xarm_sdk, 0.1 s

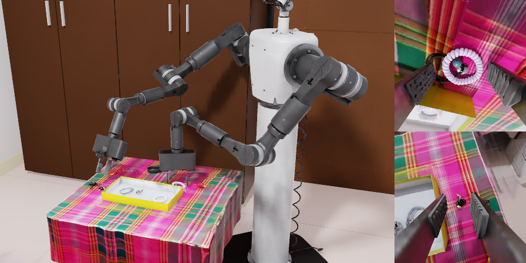R 768 -63 82, 42 31 -85, 59 -81 0, 31. L 473 26 22, -1 0 -100, -95 30 1, 70. Camera 989 1678 878, -32 -88 -34, -94 34 0
right.set_servo_cartesian([768.3, -63.3, 82.5, -180.0, -31.8, 36.2])
right.set_gripper_position(331)
left.set_servo_cartesian([473.3, 26.4, 21.9, 179.7, -0.2, -107.6])
left.set_gripper_position(744)

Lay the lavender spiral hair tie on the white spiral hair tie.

right.set_servo_cartesian([768.1, -63.2, 82.3, -180.0, -31.8, 36.2])
left.set_servo_cartesian([473.2, 26.4, 19.7, 179.5, 0.2, -107.8])
left.set_gripper_position(729)
